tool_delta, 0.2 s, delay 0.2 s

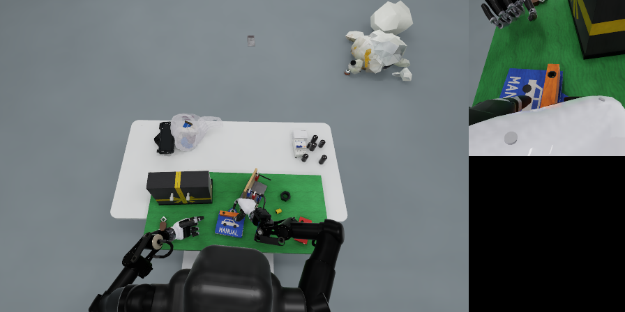R 7 1180 327, -79 62 -6, 3 14 99, 39, tips -56 109 187, -62 172 204, -63 120 151, -83 124 141, -103 129 132. L -135 1148 297, 83 -9 54, -12 93 34, 38, tips 36 110 188, 38 183 198, 43 126 147, 64 131 139, 85 135 132. Camera 1286, 1 88 47, 100 -1 0

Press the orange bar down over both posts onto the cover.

R501500499500500500499t500500500i500499500 L469503470495462450506t500501500i500499500m500500500
